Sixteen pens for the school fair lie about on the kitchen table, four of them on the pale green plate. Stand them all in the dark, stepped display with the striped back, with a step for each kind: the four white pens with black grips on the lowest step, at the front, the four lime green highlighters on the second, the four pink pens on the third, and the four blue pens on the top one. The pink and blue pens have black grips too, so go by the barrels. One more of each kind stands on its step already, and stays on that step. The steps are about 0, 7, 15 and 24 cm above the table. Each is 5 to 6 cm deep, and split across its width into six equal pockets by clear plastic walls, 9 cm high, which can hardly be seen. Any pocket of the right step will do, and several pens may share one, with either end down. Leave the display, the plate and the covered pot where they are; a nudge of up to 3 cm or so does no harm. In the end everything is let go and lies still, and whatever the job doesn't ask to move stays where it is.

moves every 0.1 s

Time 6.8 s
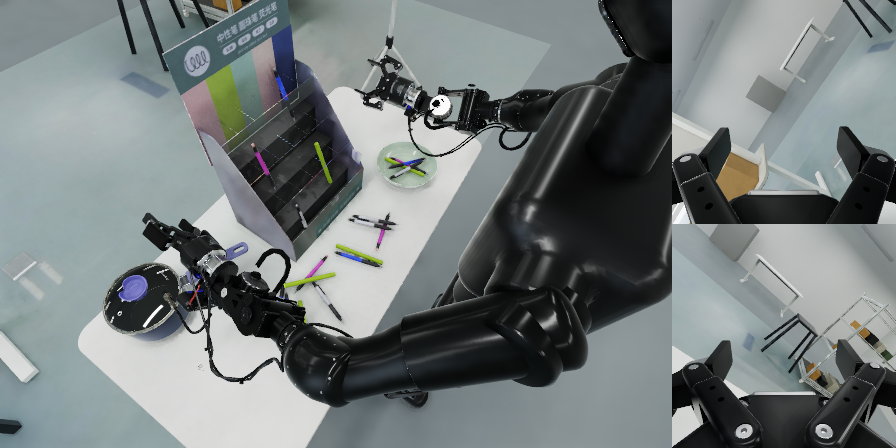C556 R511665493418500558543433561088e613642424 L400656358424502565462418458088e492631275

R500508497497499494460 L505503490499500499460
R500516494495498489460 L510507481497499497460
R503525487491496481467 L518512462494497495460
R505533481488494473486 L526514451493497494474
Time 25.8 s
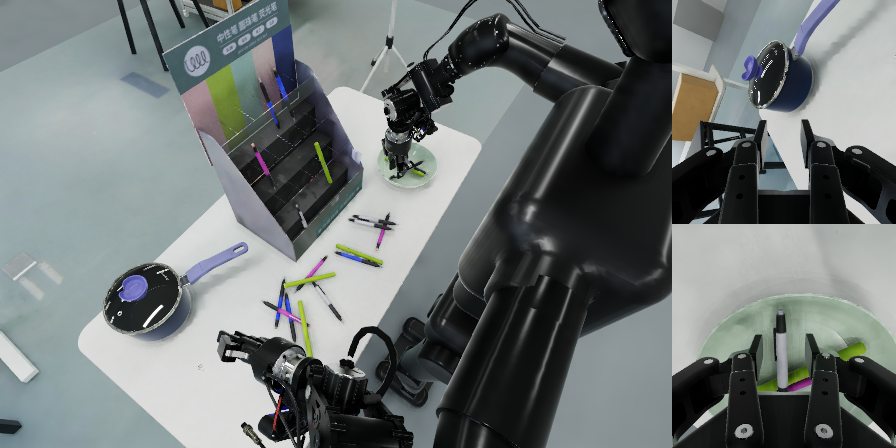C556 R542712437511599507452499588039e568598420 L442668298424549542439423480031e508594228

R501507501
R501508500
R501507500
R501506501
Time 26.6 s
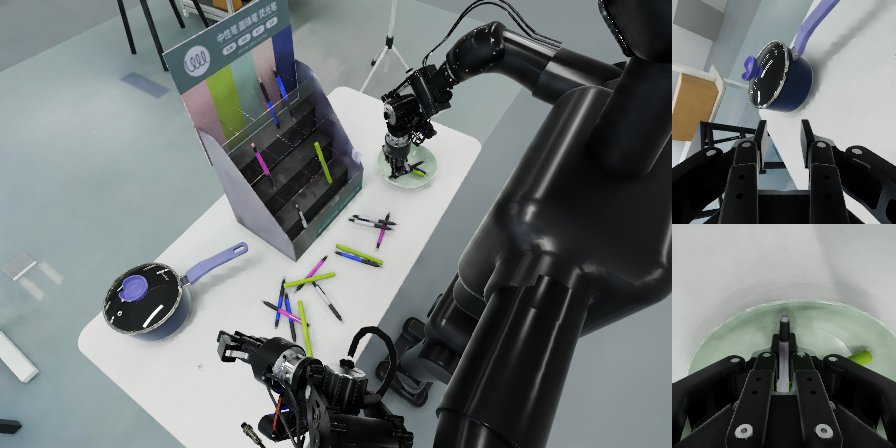C556 R542716438511599507452499588009e568601420 L442668298424549542439423480031e508594228

R500500500500500500492
R501501500500500500492
R500500500500500500492
R500496500
R500492500
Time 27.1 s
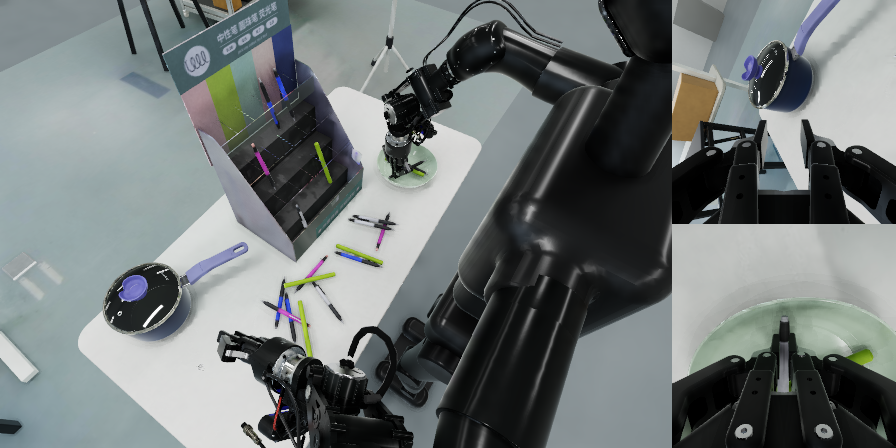C556 R543715437511599507452499588009e568600420 L442668298424549542439423480031e508594228

R499491500
R498491500
R498490500
R498491500
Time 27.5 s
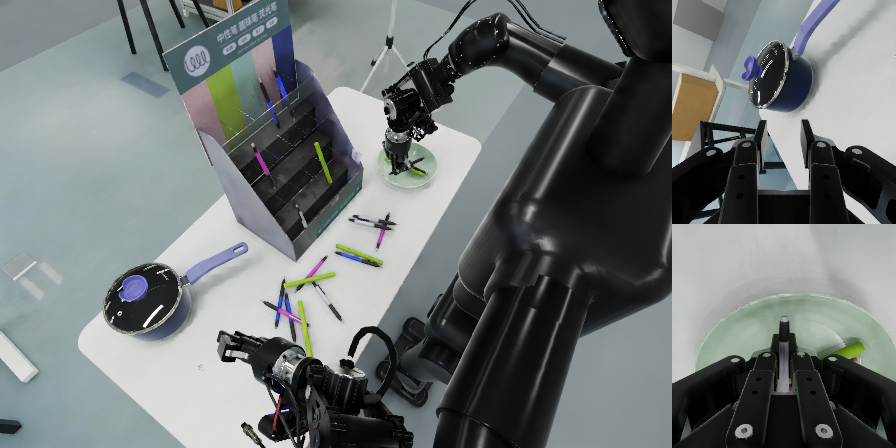C556 R542711438511599507452499588009e568597420 L442668298424549542439423480031e508594228

R499491499
R499490499
R498491499
R499495499
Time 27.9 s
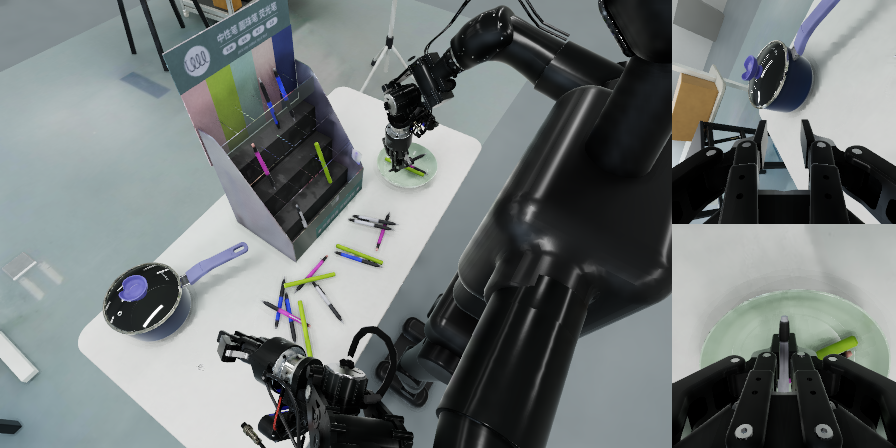C556 R542708438511599508452499587009e568594420 L442668298424549542439423480031e508594228

R500498499
hold
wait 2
R492491495498502507492
R486482491496504513492
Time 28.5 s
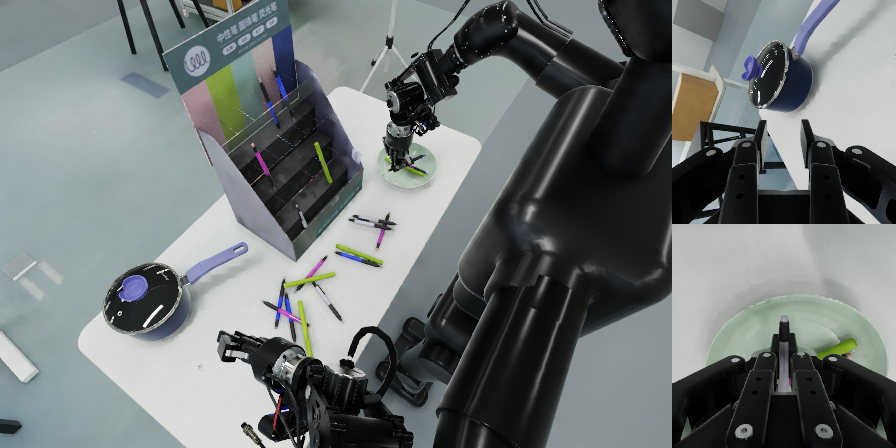C556 R540706436505600505454497588009e571591422 L442668298424549542439423480031e508594228

R471471480494506523492
R459465469492508530492
R457461462491508531492
R458460462492507531492
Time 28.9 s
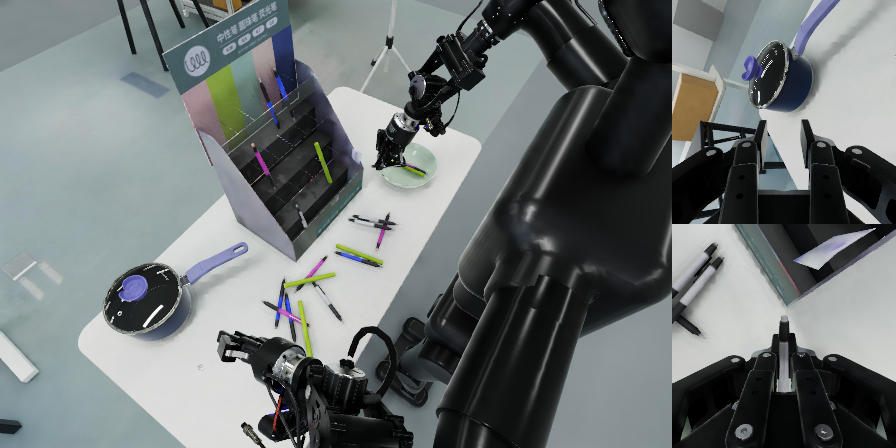C556 R523692424463593497466489594009e582582429 L442668298424549542439423480031e508594228

R458459465492507532492
R458458470492508532492
R461459475493509531492
R463460477493509531492e505525509
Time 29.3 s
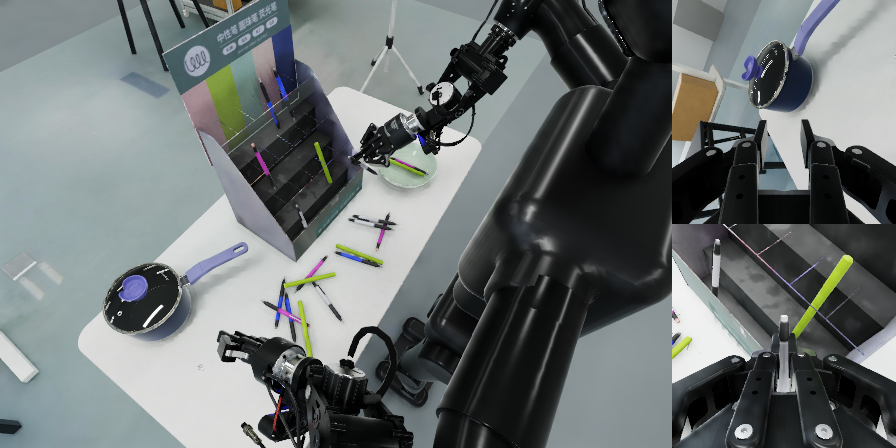C556 R504674412423563497485486598009e588585432 L442668298424549542439423480031e508594228

R466463479493509530492e498533506
R468466482492509530493
R470475483492509530492
R473484487493510530493
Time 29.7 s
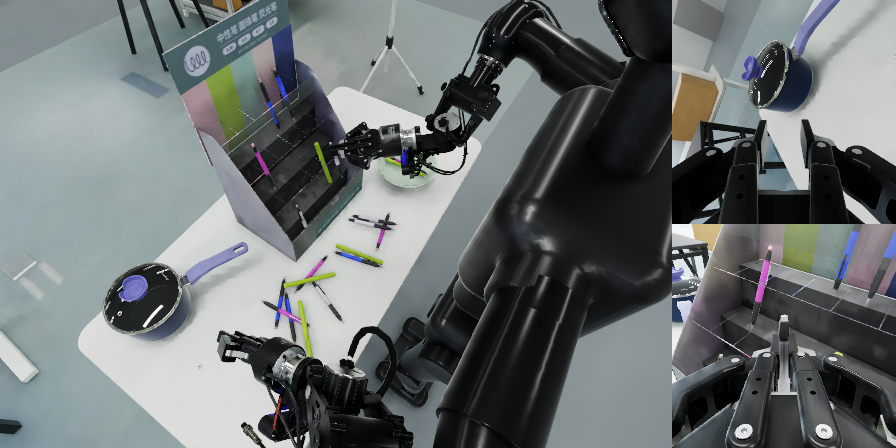C556 R490659404403523503501492600009e585602432 L442668298424549542439423480031e508594228

R483499490494508523493
R491504509494513521493e541604478
R500513515495511510492e524559481
R502512506496504500493
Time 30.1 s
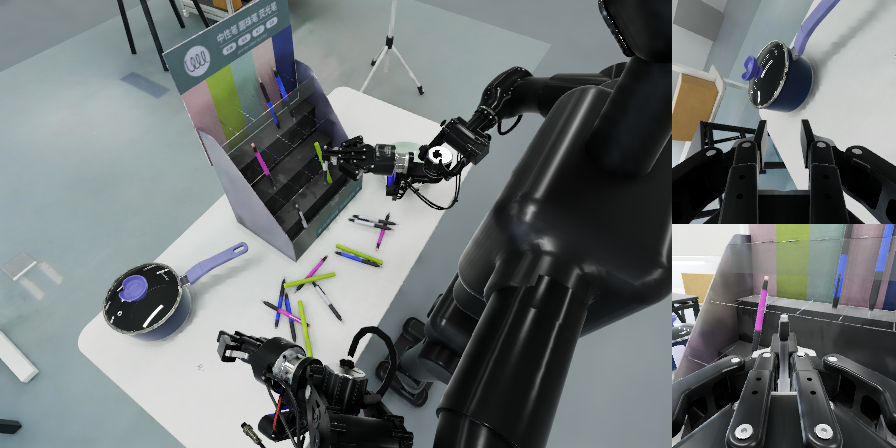C556 R486660404401501512512499599009e596633427 L442668298424549542439423480031e508594228

hold
hold
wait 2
R501499500500505499493
R502498500500510497493
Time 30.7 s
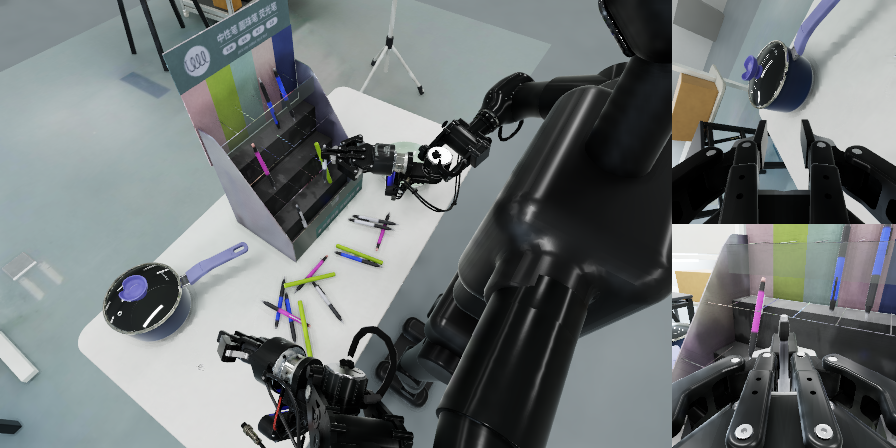C556 R486659404401502517517497599009e598637425 L442668298424549542439423480031e508594228

R503514499497507497493e521540471
R503530500496503498493
R503545501496501495493
R502549498495500493493
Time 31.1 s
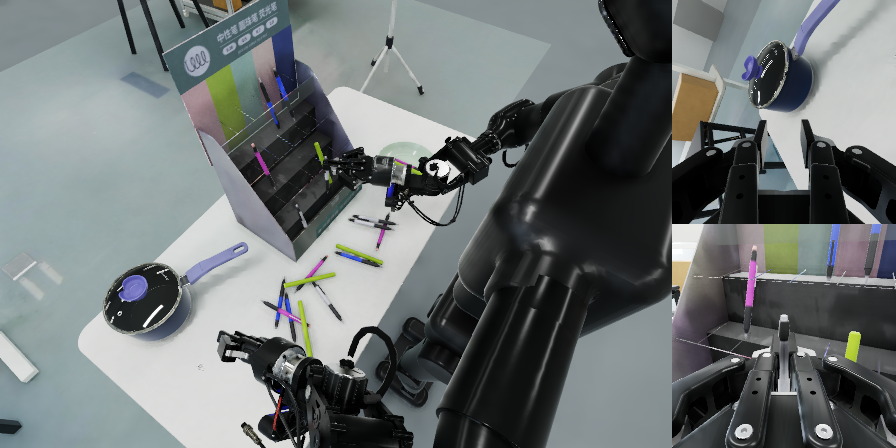C556 R486669404402507520521501598009e602647417 L442668298424549542439423480031e508594228

R502544499495500493493e507517480
R502535498496500494493e508516480
R502526501496502495493
R501518500497501497493
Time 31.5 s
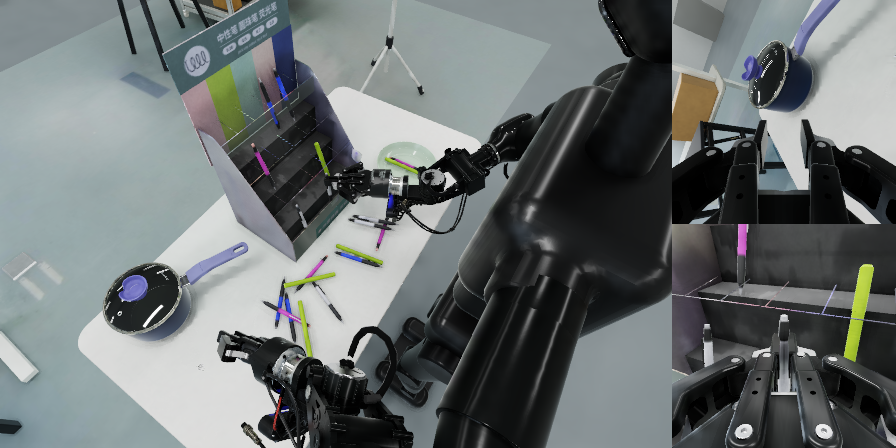C556 R487685403404517520521505598009e604652411 L442668298424549542439423480031e508594228

R500508500
R501503500
hold
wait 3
R500500499500500500516
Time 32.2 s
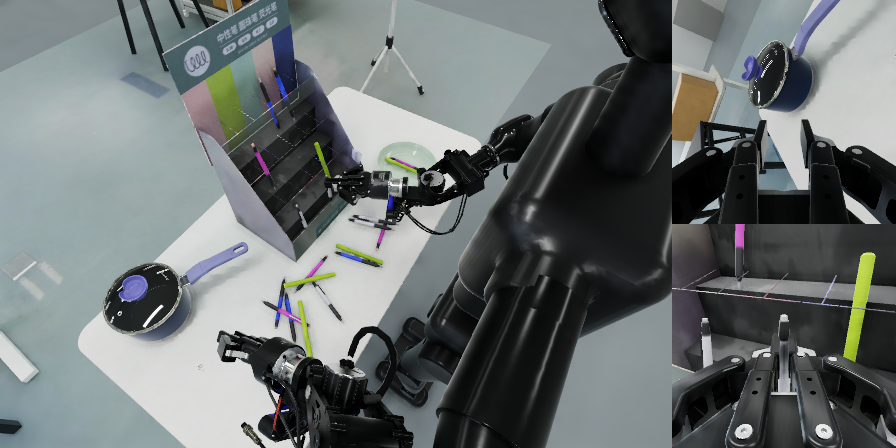C556 R487686403404518520521506598010e604652410 L442668298424549542439423480031e508594228

R500500500500500500516
R500500500500500500512
hold
hold
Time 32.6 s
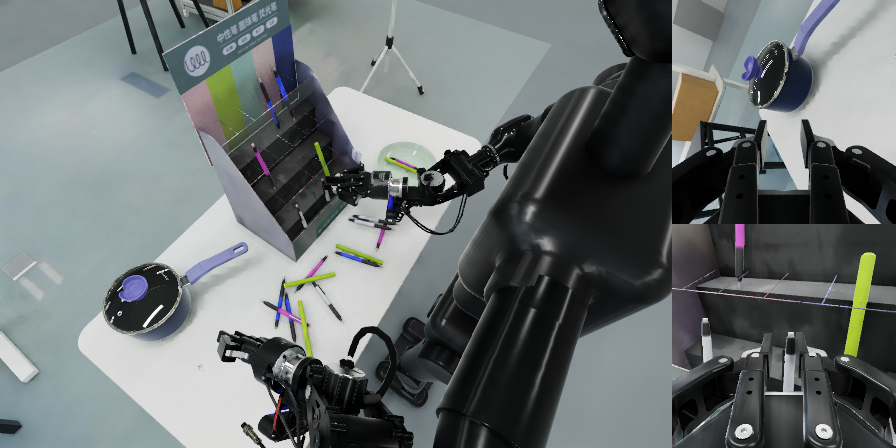C556 R487686403404518520521506598023e604652410 L442668298424549542439423480031e508594228

hold
hold
R509492498 L507510501500500494508
R517484497 L515520502500499489508
R535480508501500497500 L528532504500499480506
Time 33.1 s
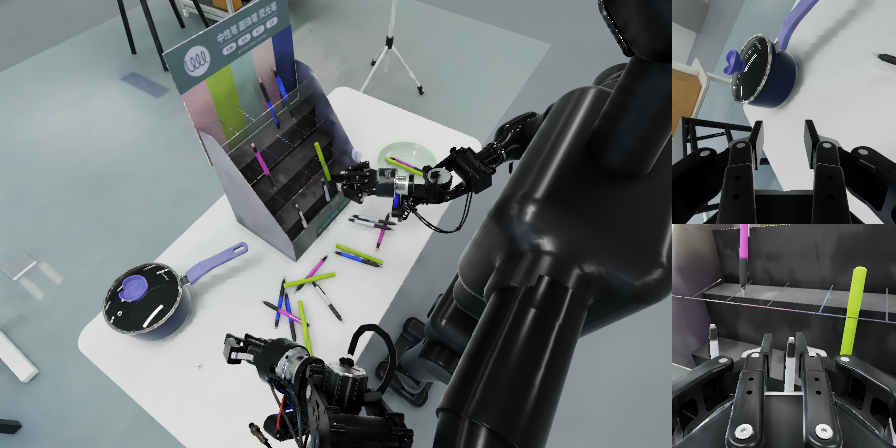C556 R492681403404518520521506598023e610651413 L447675299431559541430432480038e508594228

R549479520501500495500e554488517 L539543507500499471500
R553484534502502494507e559484514 L542544506500499469500
R552490542502504493507 L541542506500498470500
R550495546503505492500 L541541505500498470500
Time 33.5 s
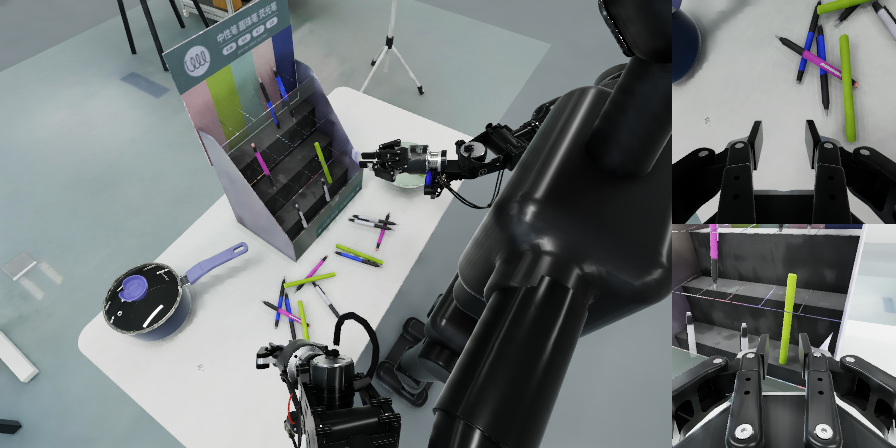C556 R513675417407527524525502597029e630642420 L466695300464585539407471478039e507599229

R547496547504506492500 L542540507501498470500
R546497548504507491500e539469505 L528531506500497477500
R546496549504507491500e537468502 L516523506500497484500
R547496548504509491500 L505511505501499493500
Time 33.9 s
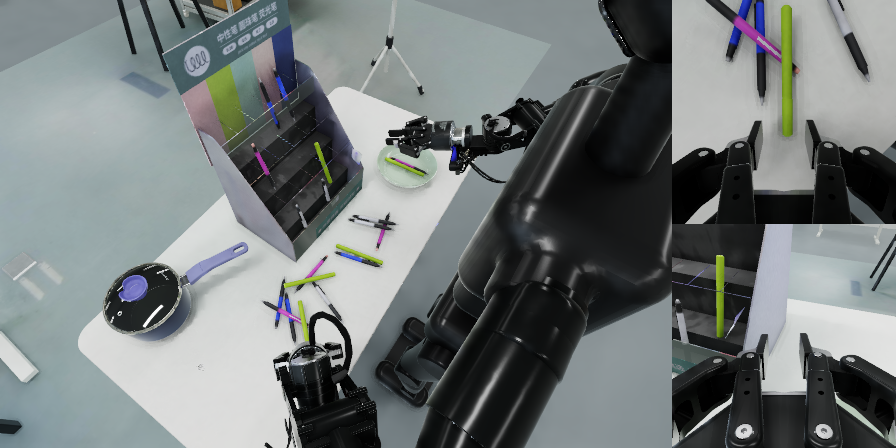C556 R533674436414536535535493594030e645628423 L477707301490592538403500475039e506608231

R548496548505509490500 L501503503
R547494546505509490500
R548493547506509490500
R548492545506510490500
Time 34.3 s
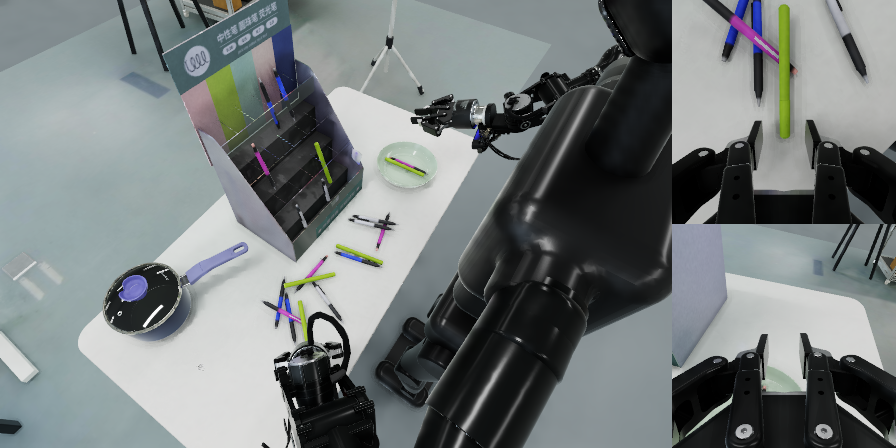C556 R552671455425545549546482587030e653610426 L478707302491592538403500475039e505609231

R549492545506510489500e507452501
R538493533504507492500 Le496495502
R527496523503505494500 Le496495502
R514499511502502496500 L496498500
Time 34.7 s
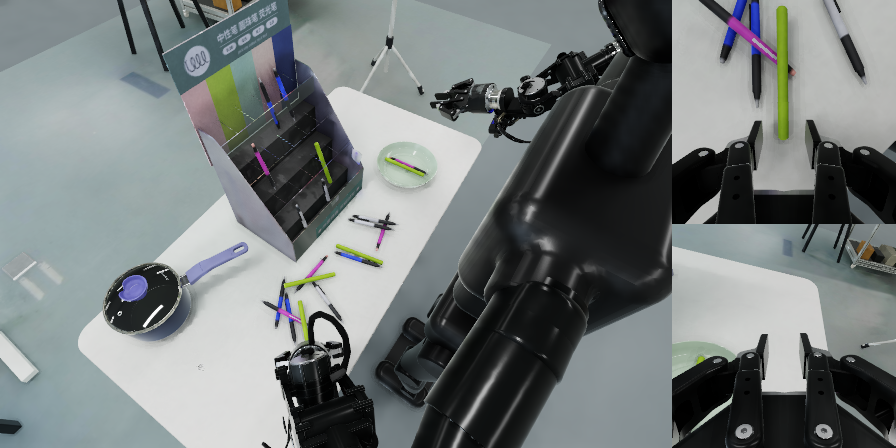C556 R566669467435549558552474581030e654596426 L478707302491592538403501476039e505608232

R504499504
L501501498
L501501499
hold
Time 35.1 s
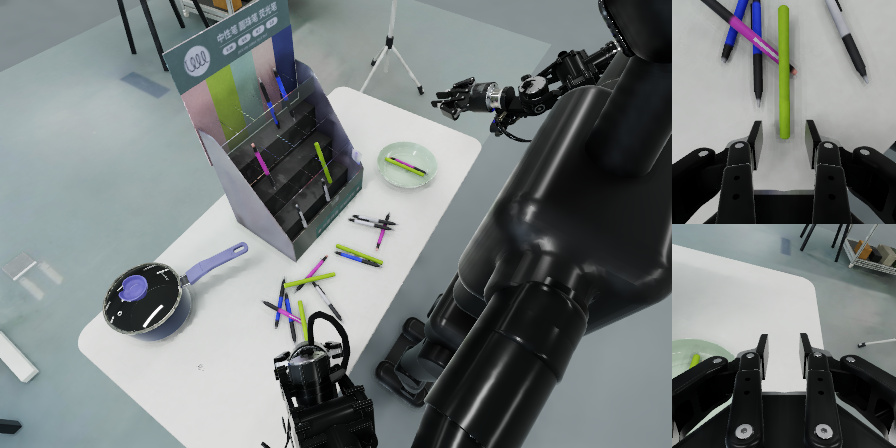C556 R567669468435549558552472581030e654595426 L478707302491592538403500476039e504608232

hold
hold
hold
L500503500
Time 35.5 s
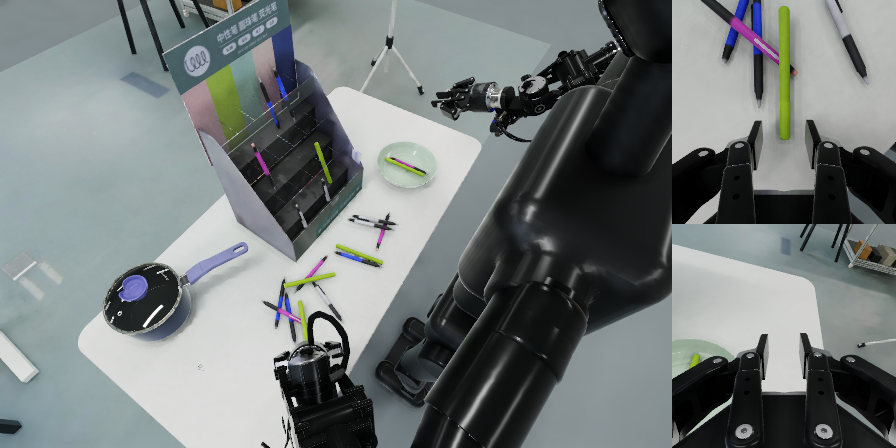C556 R567669468435549558552472581030e654595426 L477707302491592538403500475039e504608232

L500506501
L500505502
L501505503
L500507503
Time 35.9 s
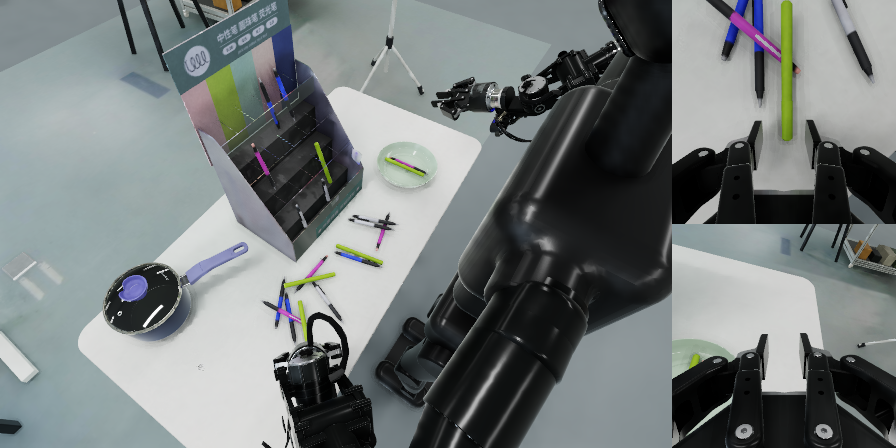C556 R567669468435549558552472581030e654595426 L477710302490592538403500475039e504610232

L501507503
L501506503
L501507503
L501506503
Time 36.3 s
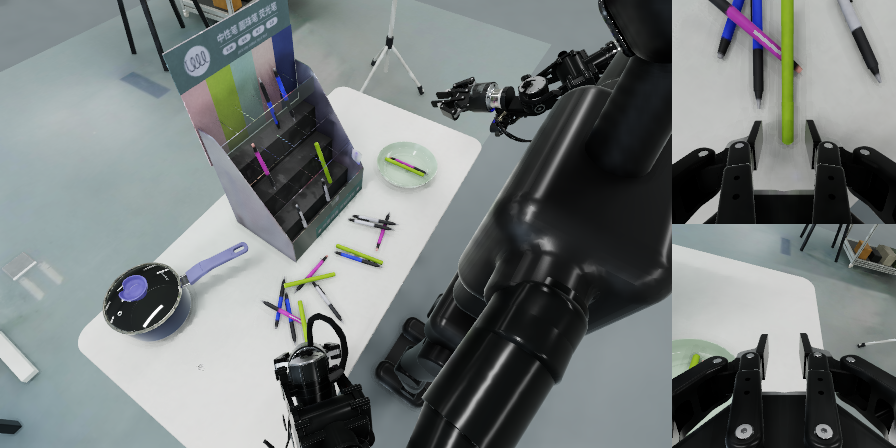C556 R567669468435549558552472581030e654595426 L477712303490592538403500475039e504612233

L501506503
L500507503
L501507503e496502505
L501507503e496502505
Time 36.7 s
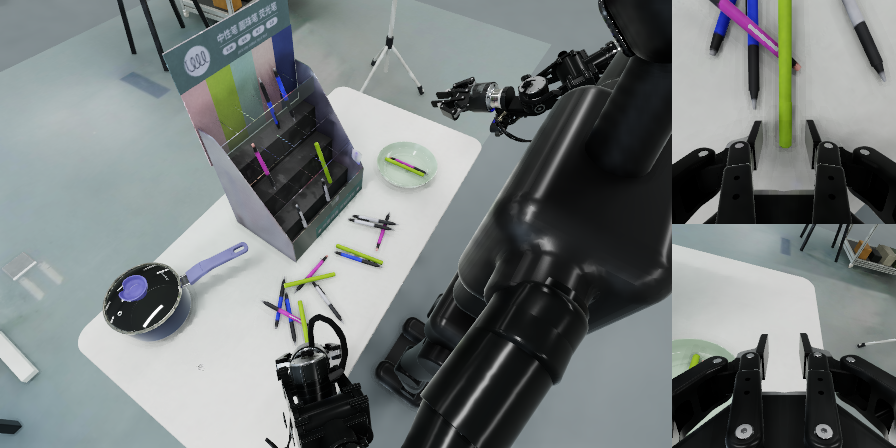C556 R567669468435549558552472581030e654595426 L477715303491592538403500475039e503614234

L499506503
L500504503
L501503502
L500503502
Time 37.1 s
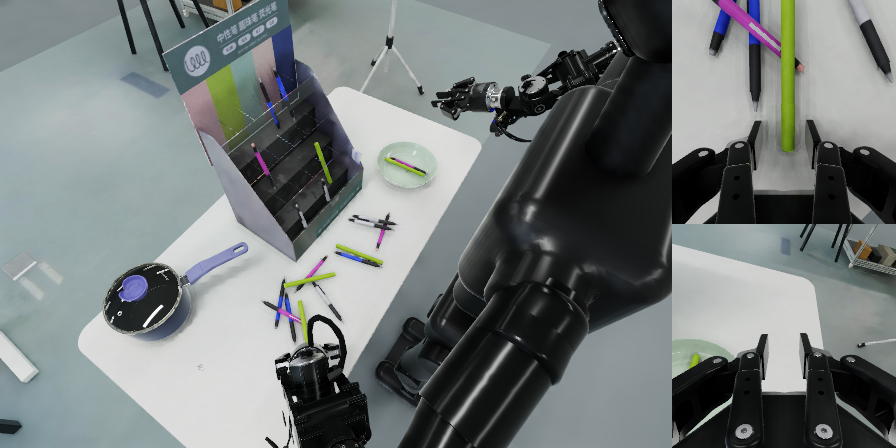C556 R567669468435549558552472581030e654595426 L477717303490592538403500475039e503615235

L501503502
L502503503
L501504502
L501504502
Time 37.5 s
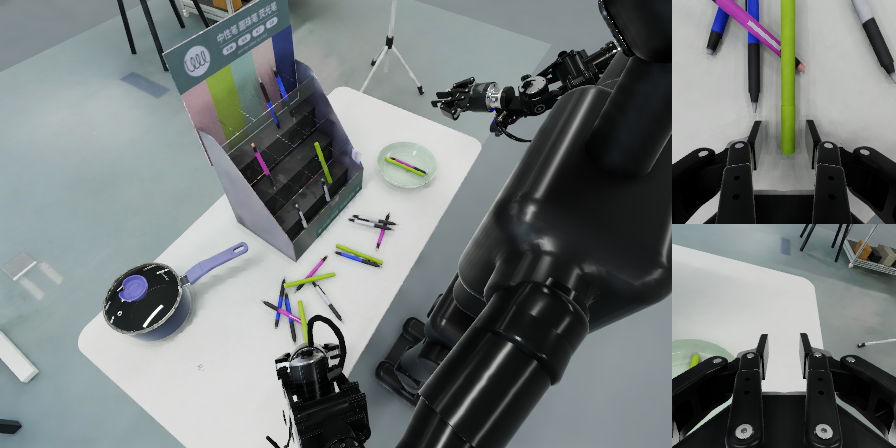C556 R567669468435549558552472581030e654595426 L477718304490592538403500475039e503616236

L501503502
L501503502
L501504502
L500500500
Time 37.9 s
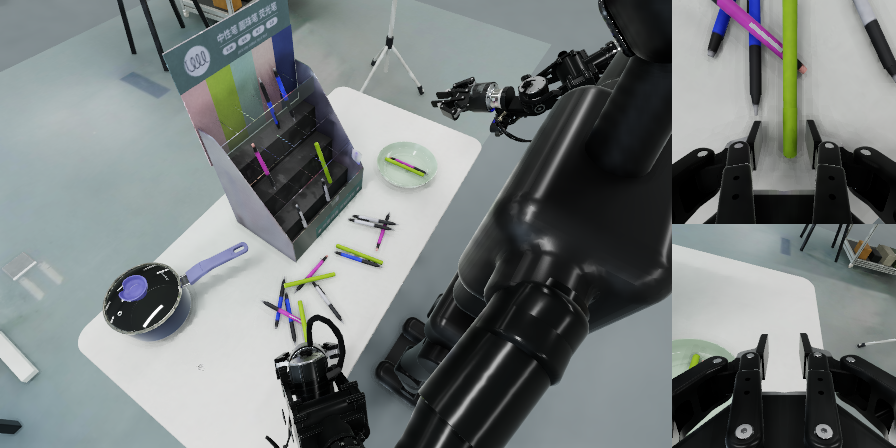C556 R567669468435549558552472581030e654595426 L476718304490592538403500475040e503616236

L500500500
L501503500
L501502501
hold
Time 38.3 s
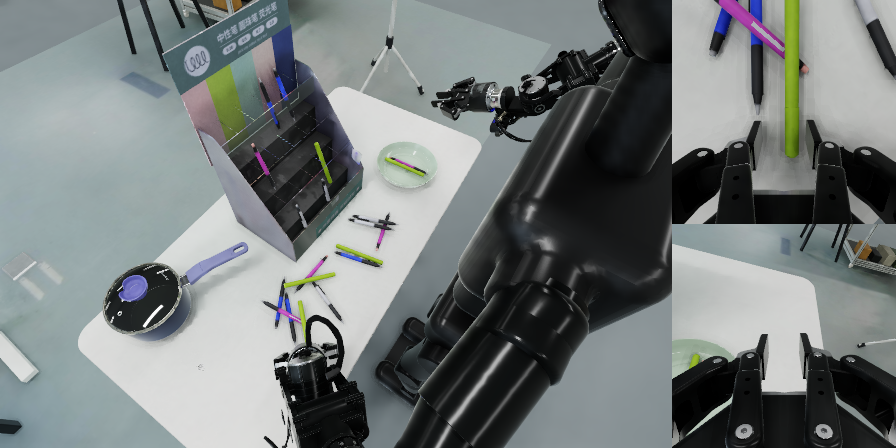C556 R567669468435549558552472581030e654595426 L476718304490592538403500475040e503616236

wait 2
L502500501
L501500500500500500460
L501500500500500500460
L500500499500500500474
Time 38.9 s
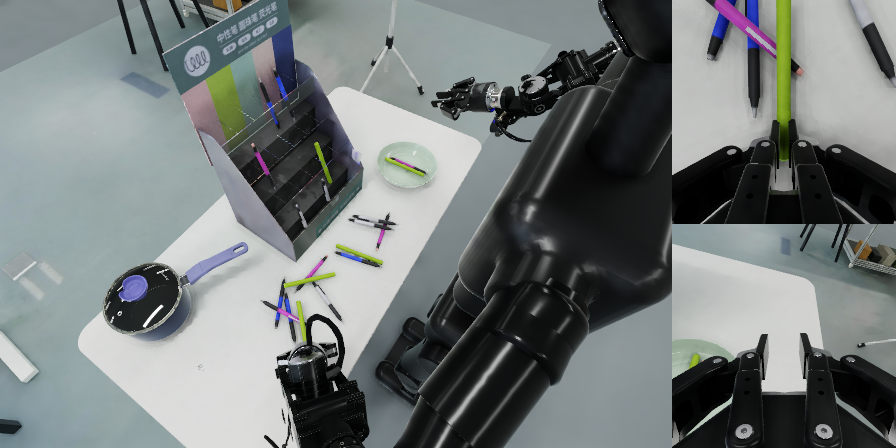C556 R567669468435549558552472581030e654595426 L476718305491592539403500475009e503616236

L500501498499500500492
L500501498499500500492
L500500499500500500492
L500497498
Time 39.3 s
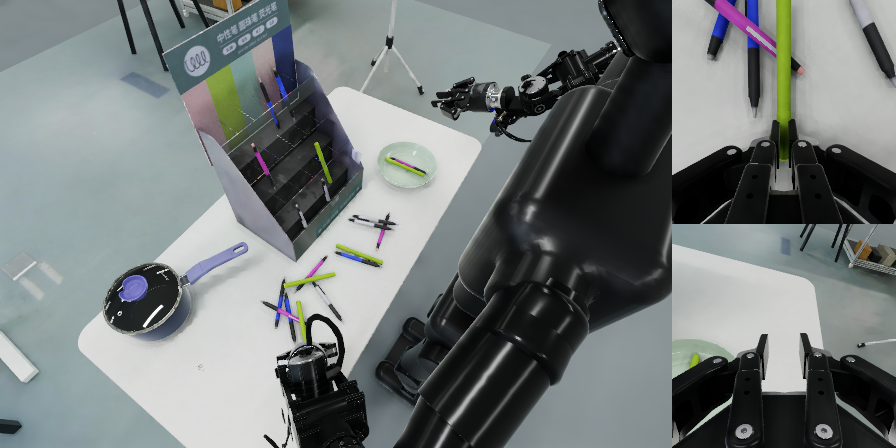C556 R567669468435549558552472581030e654595426 L476718305491592539403500475009e503616236

L500493497
L501490497
L500492498
L500492498
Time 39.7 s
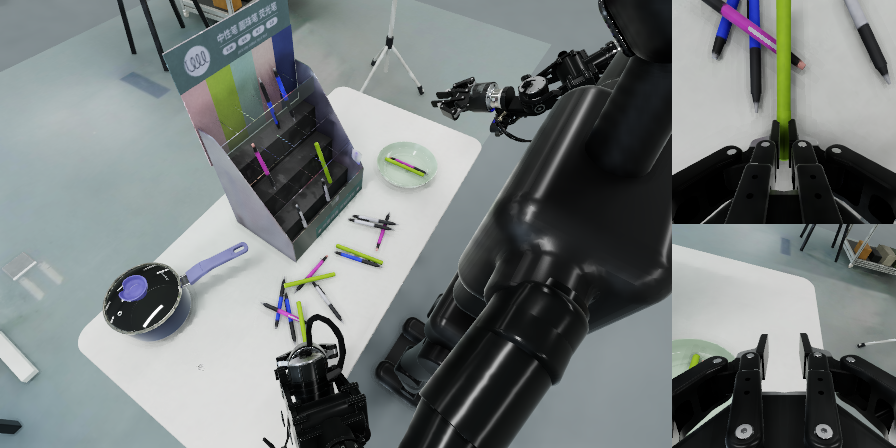C556 R567669468435549558552472581030e654595426 L476715303491592539403500476009e503613235

L500490499
L500489498
L500493498
L500493498
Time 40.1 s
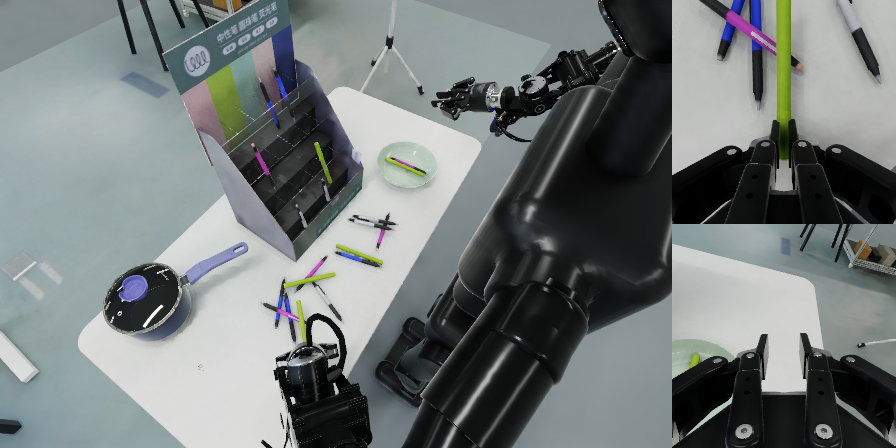C556 R567669468435549558552472581030e654595426 L477712303491592539403500476009e503611234

L500491499
L499489498
L500492499
L500496499
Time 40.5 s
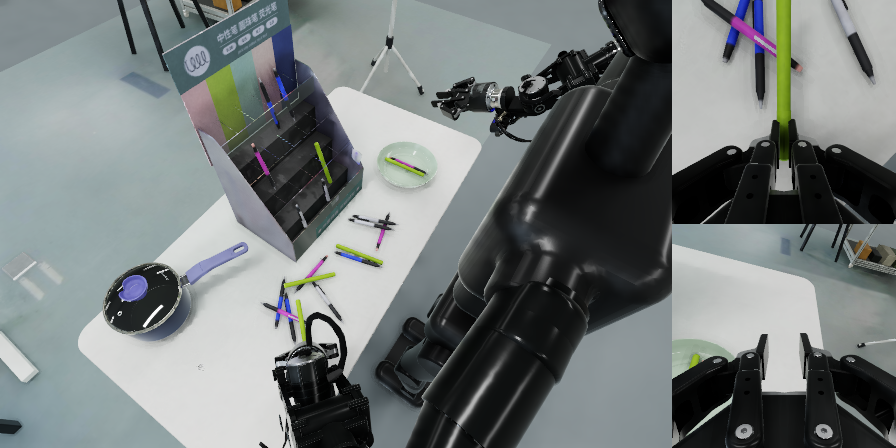C556 R567669468435549558552472581030e654595426 L477709302491592538403500476009e503608233

hold
hold
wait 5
L498493504499506504492
L496486506497511509492
